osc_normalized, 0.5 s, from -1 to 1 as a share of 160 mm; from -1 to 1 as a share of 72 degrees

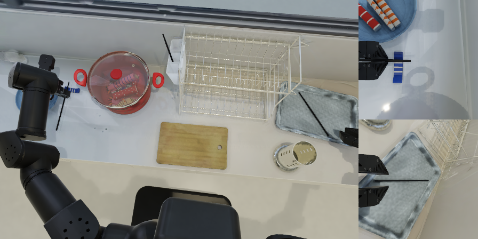R 455 -604 108, 56 37 -74, 54 -84 -1, 24. L 495 611 32, 14 9 -99, 1 -100 -9, 5. Camera 147 35 1019, 29 4 -96, 13 -99 0

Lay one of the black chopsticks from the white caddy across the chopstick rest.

[0.000, 0.000, 0.000, 0.000, 0.000, 0.000, 0.56, -0.004, -0.001, -0.052, 0.005, 0.001, 0.001, 0.62]
